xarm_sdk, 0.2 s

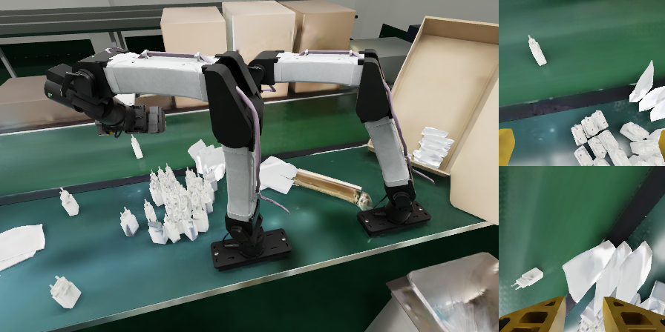R 327 204 196, 49 26 -83, -72 -40 -56, 23. L 265 442 263, 72 -14 -68, -18 -98 1, 94. Camera -361 305 613, 74 -19 -65, -24 -97 0
right.set_servo_cartesian([326.8, 203.7, 196.2, -145.9, -0.5, -61.1])
right.set_gripper_position(210)
left.set_servo_cartesian([265.1, 442.0, 262.9, 178.9, -47.4, -9.3])
left.set_gripper_position(850)

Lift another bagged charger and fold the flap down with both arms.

right.set_servo_cartesian([317.7, 227.5, 188.8, -147.0, -0.8, -58.7])
right.set_gripper_position(203)
left.set_servo_cartesian([265.4, 441.8, 262.8, 178.8, -47.3, -9.3])
